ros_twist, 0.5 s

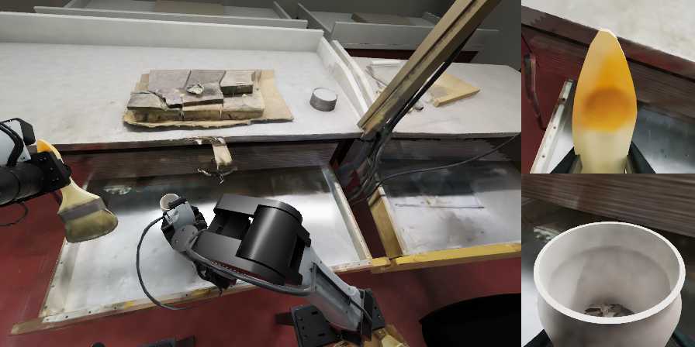R 330 135 60, 86 45 -25, 46 -89 -2, 54. L 368 327 239, 69 8 -72, 25 -96 12, 25. Camera 45 0 629, 55 -20 -81, -20 -97 10

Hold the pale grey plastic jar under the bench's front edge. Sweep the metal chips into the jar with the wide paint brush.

right_twist: {linear: {x: 0.000, y: -0.001, z: -0.006}, angular: {x: -0.01, y: 0.01, z: 0.00}}
right_gripper: {position: 0.013}
left_twist: {linear: {x: -0.065, y: -0.015, z: -0.249}, angular: {x: -0.13, y: 1.05, z: 0.00}}
left_gripper: {position: 0.000}
